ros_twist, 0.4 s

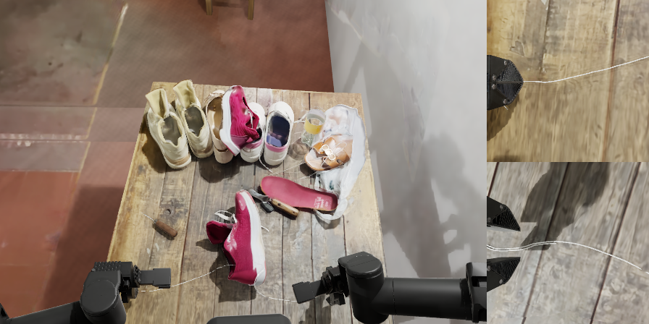R 270 -239 39, 1 -2 -100, 96 29 0, 34. L 241 324 48, 0 7 -100, -100 -10 0, 0. Camera 65 9 1195, 47 1 -88, 4 -100 1

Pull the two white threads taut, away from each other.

right_twist: {linear: {x: 0.004, y: 0.012, z: -0.020}, angular: {x: 0.05, y: 0.01, z: 0.07}}
right_gripper: {position: 0.034}
left_twist: {linear: {x: 0.000, y: 0.000, z: 0.000}, angular: {x: 0.00, y: 0.00, z: 0.00}}
left_gripper: {position: 0.000}
